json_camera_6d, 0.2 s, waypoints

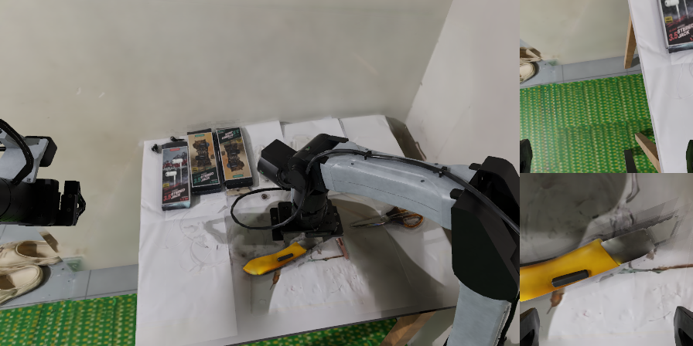R 88 133 729, 1 62 78, 100 -6 4, 85. L -347 53 588, -4 15 99, 100 2 4, 97. Camera 742, 0 -62 -79
{"right": {"position": [0.088, 0.133, 0.729], "rotation": [-0.071, -0.779, 0.623, 0.997, -0.060, 0.038], "gripper": 0.085}, "left": {"position": [-0.347, 0.053, 0.588], "rotation": [0.011, -0.989, 0.147, 0.999, 0.017, 0.042], "gripper": 0.097}}

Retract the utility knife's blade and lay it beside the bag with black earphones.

{"right": {"position": [0.055, 0.143, 0.723], "rotation": [-0.275, -0.751, 0.600, 0.961, -0.217, 0.170], "gripper": 0.090}, "left": {"position": [-0.347, 0.052, 0.588], "rotation": [0.010, -0.989, 0.147, 0.999, 0.017, 0.043], "gripper": 0.098}}
